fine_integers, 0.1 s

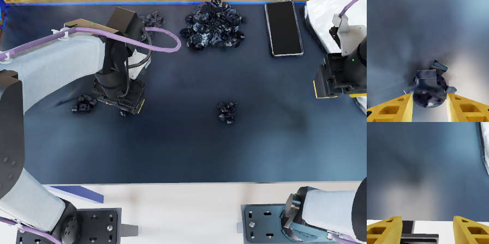R 232 -304 144, 0 -1 -100, 1 -100 1, 45. L 268 118 32, 0 0 -100, -38 -92 0, 27. Camera -12 -23 701, 33 2 -95, -2 -100 -3
23195,-30390,14381,31365,106,-41,4470,26840,11809,3229,-30792,6153,81,2669

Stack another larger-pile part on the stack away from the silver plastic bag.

23178,-30380,14383,31369,130,-49,4498,26936,11788,3075,-30791,6157,41,3942
